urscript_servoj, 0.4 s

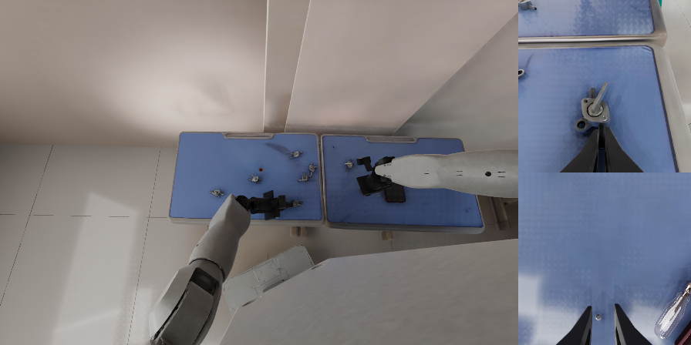R joints -5 -64 64 82 -102 -28 -26, 249 -461 22, -3 -1 -100, -21 -98 2, 18. L joints 19 3 -61 -34 -8 -36 48, 325 -170 6, -30 -84 -45, -92 38 -9, 5. Torso joints -47. Base. Head -26 70. Camera 180 29 975, 31 -15 -94, -43 -90 0
servoj([-0.0949, -1.1089, 1.1205, 1.4339, -1.7776, -0.4845, -0.4568]) # right
rq_move(204) # right
servoj([0.3349, 0.0561, -1.0727, -0.6020, -0.1439, -0.6273, 0.8292]) # left
rq_move(240) # left
set_torso([-0.047])
set_base([0.000, 0.000, 0.0000])
set_head([-0.4536, 1.2255])

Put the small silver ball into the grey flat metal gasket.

servoj([-0.0960, -1.1031, 1.1225, 1.4227, -1.7774, -0.4935, -0.4496]) # right
rq_move(207) # right
servoj([0.3327, 0.0553, -1.0749, -0.6075, -0.1448, -0.6259, 0.8311]) # left
rq_move(247) # left
set_base([0.000, 0.000, -0.0003])
